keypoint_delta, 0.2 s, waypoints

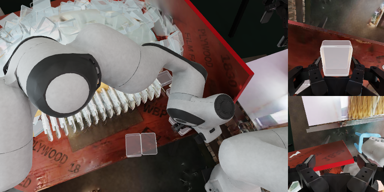R 348 469 484, 0 100 -1, 22 -1 -97, 85. L 150 872 402, -20 94 29, -82 0 -57, 56. Camera 900, 0 86 52, 100 0 0

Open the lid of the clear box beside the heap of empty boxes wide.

R500500500500500500500500500 L496500497536500529473500480
